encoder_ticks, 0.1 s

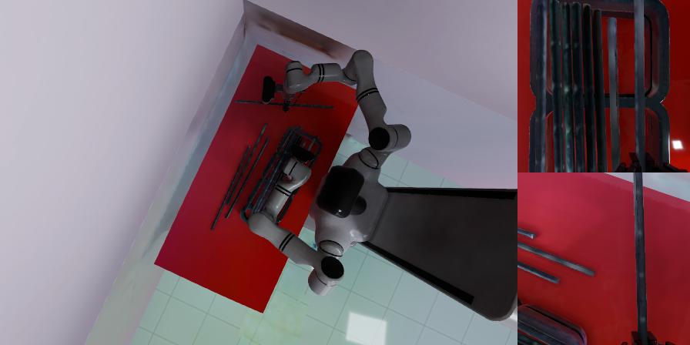R joints 45 70 -111 -81 -105 -98 190, 345 -299 121, 0 1 -100, 36 -93 -1, 11. L joints -83 -112 133 86 104 93 -183, 174 -24 78, -12 1 -99, -99 8 12, 11. Camera 302 68 1326, 2 -4 -100, -91 -42 0
2564,2847,788,1125,858,935,4206,11,1102,770,3563,3022,3228,3108,-31,11

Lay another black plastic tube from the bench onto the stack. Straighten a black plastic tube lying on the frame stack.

2541,2834,786,1046,872,931,4143,0,1096,768,3562,3020,3229,3106,-24,0
